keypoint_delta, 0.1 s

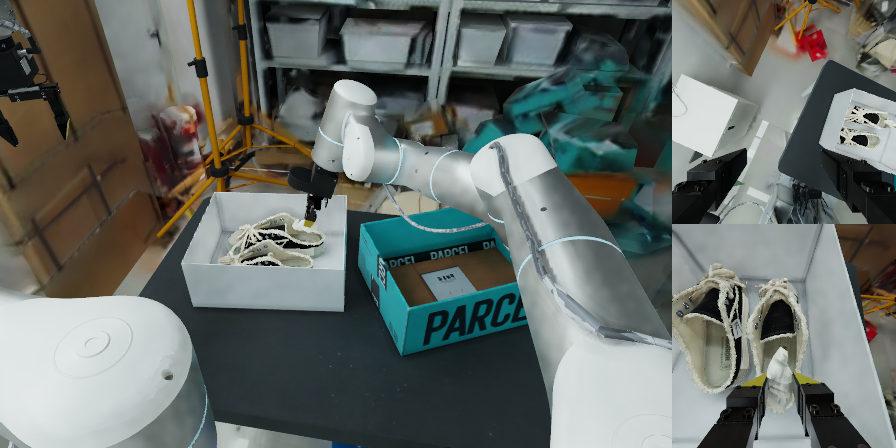R -72 723 916, -31 95 1, 2 0 100, 24. L -579 405 775, 3 100 1, 96 -3 28, 84. Camera 830, 0 63 78, 100 0 0

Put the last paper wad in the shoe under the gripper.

R496517499501500506501501493 L500500500
